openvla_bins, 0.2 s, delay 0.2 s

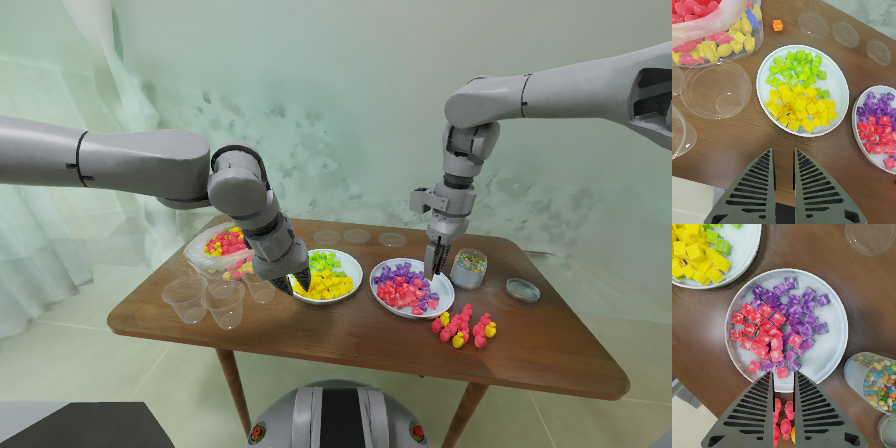R 246 122 687, -2 86 51, 76 -32 57, 26. L -87 146 620, 13 62 77, 96 -26 5, 26. Base. Camera 555, 2 -86 -50

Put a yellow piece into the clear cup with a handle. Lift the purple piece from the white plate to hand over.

128 128 128 128 128 128 55 128 128 128 128 128 128 56 136 128 128
